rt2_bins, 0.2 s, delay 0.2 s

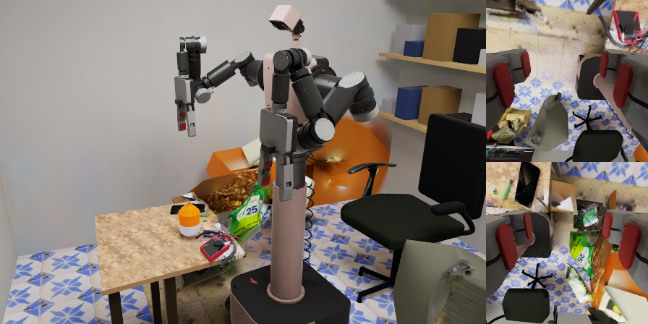R 336 -413 332, -1 1 -100, 1 -100 -1, 106. L 345 417 345, 2 -2 -100, 2 -100 2, 106. Base. Camera 1025 1507 912, -43 -83 -34, -89 46 0

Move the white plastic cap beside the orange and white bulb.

0 128 128 128 128 128 128 0 128 128 128 128 128 128 0 135 131 129
